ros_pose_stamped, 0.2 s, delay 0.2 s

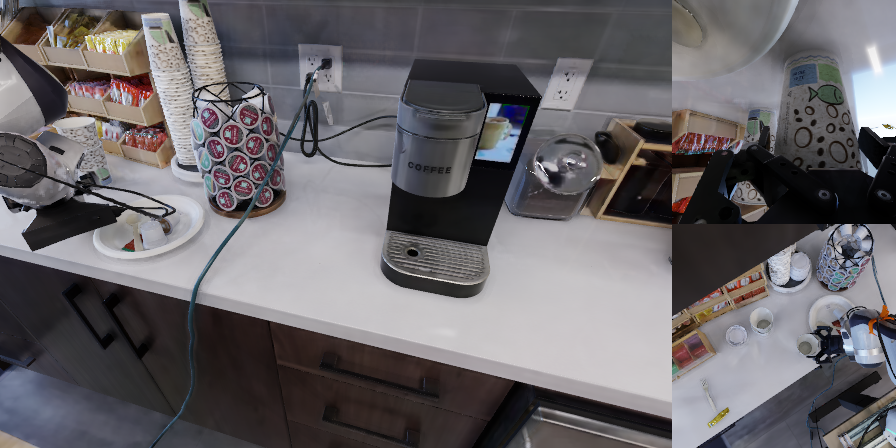R 466 175 78, 46 68 -58, -83 56 0, 88. Camera 63 -569 466, 77 23 -60, 30 -95 1
pose: {position: {x: 0.4664, y: 0.1745, z: 0.0777}, orientation: {x: -0.416, y: 0.784, z: 0.216, w: 0.406}}
gripper: {position: 0.0882}

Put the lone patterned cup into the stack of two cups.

pose: {position: {x: 0.4659, y: 0.1768, z: 0.0745}, orientation: {x: -0.417, y: 0.785, z: 0.215, w: 0.404}}
